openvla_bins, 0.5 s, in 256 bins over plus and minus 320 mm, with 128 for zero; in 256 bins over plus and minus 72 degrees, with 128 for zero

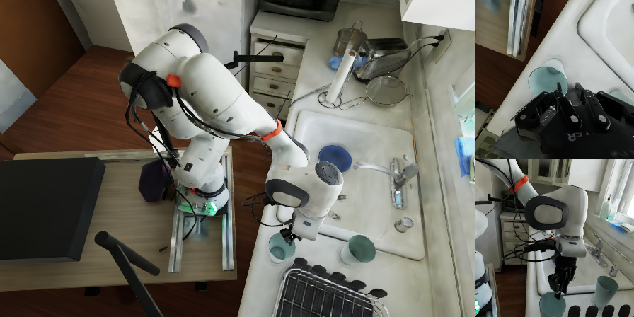R 186 265 832, -7 68 73, 91 -24 32, 35. Camera 981, 0 -54 -84

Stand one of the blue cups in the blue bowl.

128 129 130 128 128 128 102
